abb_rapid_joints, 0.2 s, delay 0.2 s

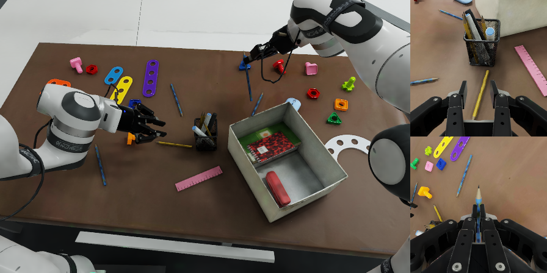R joints 2 25 11 -89 47 119 -47, 680 -108 197, 5 73 -68, 61 -56 -55, 6. L joints -20 -12 -1 -149 -77 138 120, 443 158 110, 20 -73 -65, -97 -23 -4, 37. Camera -8 -38 847, 51 6 -86, 9 -100 -2
T_ROB_R: MoveAbsJ [1.5,25.2,11.0,-89.1,47.4,119.5,-46.7], vmax, fine, tool0;
T_ROB_R: g_MoveTo 6.1;
T_ROB_L: MoveAbsJ [-20.5,-12.1,-0.6,-148.7,-76.8,138.5,120.5], vmax, fine, tool0;
T_ROB_L: g_MoveTo 37.3;

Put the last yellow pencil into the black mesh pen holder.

T_ROB_R: MoveAbsJ [-3.1,21.4,17.1,-95.5,60.3,117.0,-71.0], vmax, fine, tool0;
T_ROB_R: g_MoveTo 0.4;
T_ROB_L: MoveAbsJ [-19.1,-1.0,-0.6,-140.7,-55.3,135.0,117.1], vmax, fine, tool0;
T_ROB_L: g_MoveTo 37.5;
